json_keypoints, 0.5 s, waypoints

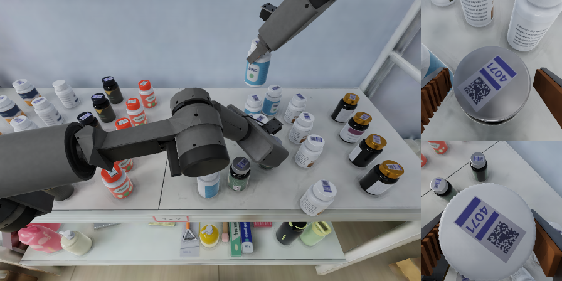R 613 -102 254, 36 44 -82, 78 -63 1, 50. L 505 -149 72, 35 -61 -71, -86 -51 1, 62. Base. Head 0 49. Camera 185 1 453, 66 0 -75, 1 -100 0
{"right": {"points": [569.2, -155.1, 353.1, 585.4, -80.1, 254.3, 640.0, -124.5, 254.7]}, "left": {"points": [462.3, -75.9, 156.5, 469.7, -170.1, 72.0, 539.9, -128.7, 71.4]}, "base": [0.0, 0.0, 0.000], "head": [0.000, 0.852]}

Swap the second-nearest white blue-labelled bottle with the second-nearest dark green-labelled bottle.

{"right": {"points": [570.2, -158.0, 353.5, 592.1, -87.4, 254.8, 635.8, -123.1, 255.1]}, "left": {"points": [463.7, -47.0, 224.3, 467.1, -142.1, 140.6, 539.2, -104.6, 140.3]}, "base": [0.0, 0.0, -0.001], "head": [0.000, 0.850]}
